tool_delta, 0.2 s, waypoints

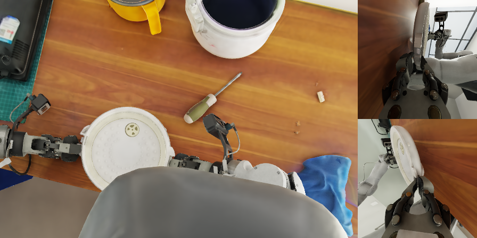R -14 984 73, -81 54 23, 52 84 -14, 3. L -239 993 109, 98 21 -7, 21 -98 -1, 15. Camera 1048, 0 98 18, 100 0 0

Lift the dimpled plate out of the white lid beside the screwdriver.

R498496502485499500497 L499500502500499500485
